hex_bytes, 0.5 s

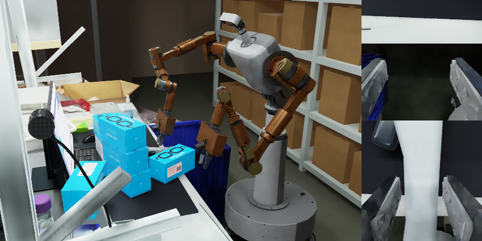R -104 728 1690, -25 96 -8, -32 0 95, 26. L 90 669 1338, -27 96 -9, -33 -1 94, 40. Camera 1279, 0 34 94, 100 0 0

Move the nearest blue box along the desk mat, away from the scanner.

80480C7DB7FA7FB80DF4E8078027E78087F680985A
